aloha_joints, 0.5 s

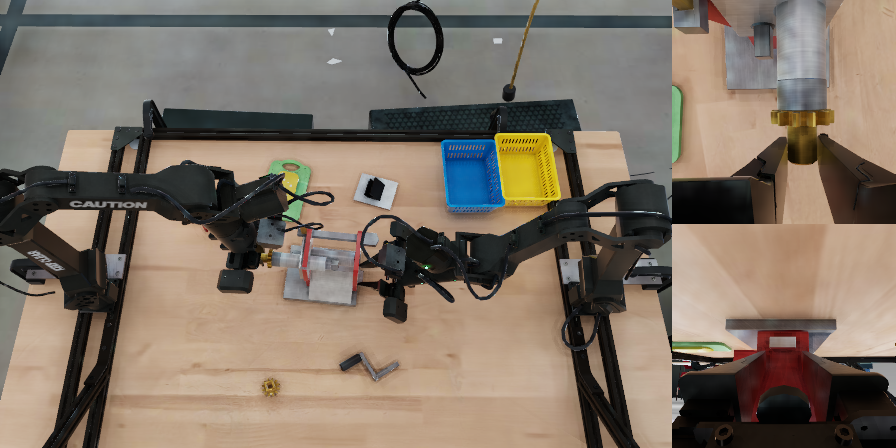R joints -5 103 34 33 1 2, 39 -42 43, 9 81 -58, -99 11 0, 32. L joints 12 88 65 -52 4 17, 45 146 120, -3 -25 -97, -99 10 1, 16. Camera -297 2 1028, 41 1 -91, 1 -100 -1
[0.207, 1.541, 1.128, -0.914, 0.075, 0.304, 0.20, -0.083, 1.797, 0.597, 0.581, 0.018, 0.029, 0.41]

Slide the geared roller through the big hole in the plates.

[0.199, 1.569, 1.155, -0.911, 0.074, 0.291, 0.00, -0.083, 1.797, 0.597, 0.581, 0.018, 0.029, 0.40]
